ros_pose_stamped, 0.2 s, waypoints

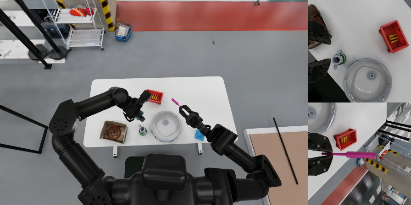R 451 -161 273, 78 40 -47, 60 -68 42, 6. L 396 117 256, 12 -7 -99, -64 -77 -3, 35. Camera 69 41 1227, 41 -2 -91, -2 -100 2
right_pose: {position: {x: 0.4514, y: -0.1609, z: 0.2734}, orientation: {x: 0.757, y: 0.402, z: 0.515, w: 0.006}}
right_gripper: {position: 0.0055}
left_pose: {position: {x: 0.3957, y: 0.1171, z: 0.2555}, orientation: {x: 0.939, y: -0.338, z: 0.069, w: 0.010}}
left_gripper: {position: 0.0351}

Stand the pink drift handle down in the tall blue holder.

right_pose: {position: {x: 0.4471, y: -0.1929, z: 0.2788}, orientation: {x: 0.750, y: 0.435, z: 0.497, w: 0.044}}
right_gripper: {position: 0.0000}
left_pose: {position: {x: 0.3956, y: 0.1170, z: 0.2555}, orientation: {x: 0.939, y: -0.338, z: 0.069, w: 0.010}}
left_gripper: {position: 0.0349}
